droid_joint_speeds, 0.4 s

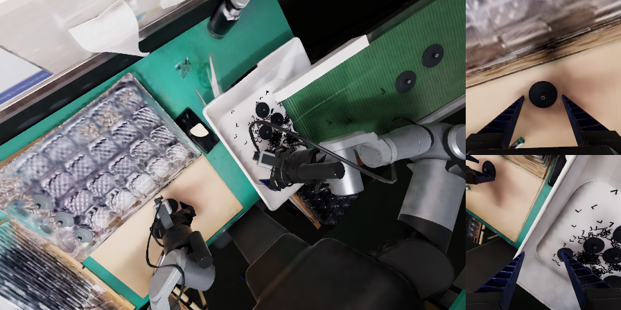R joints -51 -78 55 -134 -84 70 -56, 222 -168 148, -5 28 -96, 53 -81 -27, 76. L joints -37 55 -63 -122 36 76 28, 280 165 21, 24 -6 -97, -23 -97 0, 82. Camera 540 26 753, -32 -21 -93, -54 -76 36

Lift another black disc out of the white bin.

[-0.05, 0.19, 0.53, 0.59, 0.05, 0.04, 0.59, 0.25, 0.00, 0.00, 0.00, 0.00, 0.00, 0.00, 0.00, 0.21]
